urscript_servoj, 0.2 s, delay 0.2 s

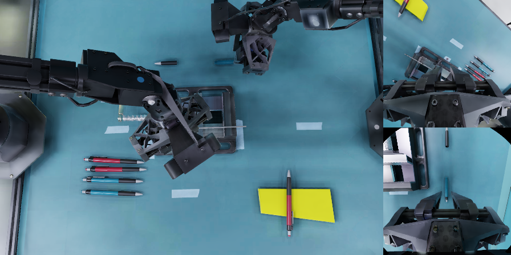R joints -30 14 25 16 36 -42, 180 -83 50, -1 33 -94, 100 0 0, 27. L joints 2 11 14 -19 56 68, -41 49 106, -26 -15 -95, -55 84 2, 22. Camera -156 1 782, 22 3 -98, -1 -100 -4
servoj([-0.5187, 0.2458, 0.4293, 0.2851, 0.6204, -0.7311]) # right
rq_move(159) # right
servoj([0.0380, 0.1957, 0.2500, -0.3317, 0.9753, 1.1828]) # left
rq_move(177) # left

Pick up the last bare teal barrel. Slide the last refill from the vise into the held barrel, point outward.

rq_move(156) # right
servoj([0.0454, 0.2238, 0.2111, -0.1945, 0.8060, 0.5142]) # left
rq_move(174) # left
